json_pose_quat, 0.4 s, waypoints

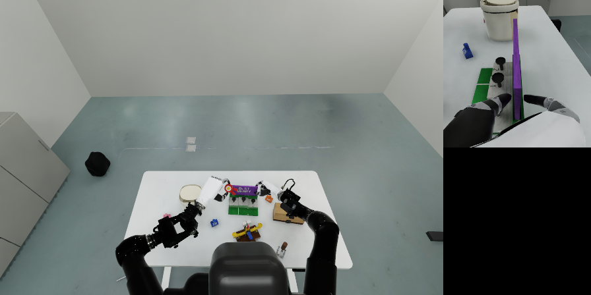R 571 -149 68, 11 87 -48, 99 -12 0, 17, tips -25 138 199, -32 173 214, -39 127 163, -60 130 156, -81 134 150. L 480 6 248, 26 -79 -55, 72 -22 66, 40, tips 28 109 189, 30 185 200, 37 127 148, 58 132 141, 79 136 135. Camera -72 22 1126, 69 1 -73, -2 -100 -3
{"right": {"position": [0.571, -0.149, 0.068], "rotation": [0.337, -0.644, -0.570, -0.383], "gripper": 0.017, "thumb": [-0.025, 0.138, 0.199], "index": [-0.032, 0.173, 0.214], "middle": [-0.039, 0.127, 0.163], "ring": [-0.060, 0.130, 0.156], "little": [-0.081, 0.134, 0.150]}, "left": {"position": [0.480, 0.006, 0.248], "rotation": [0.466, 0.778, 0.414, -0.079], "gripper": 0.040, "thumb": [0.028, 0.109, 0.189], "index": [0.030, 0.185, 0.200], "middle": [0.037, 0.127, 0.148], "ring": [0.058, 0.132, 0.141], "little": [0.079, 0.136, 0.135]}}

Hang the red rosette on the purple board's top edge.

{"right": {"rotation": [0.337, -0.644, -0.570, -0.382], "gripper": 0.021, "thumb": [-0.025, 0.139, 0.199]}, "left": {"position": [0.508, -0.034, 0.167], "rotation": [0.352, 0.867, 0.347, 0.064], "gripper": 0.000}}
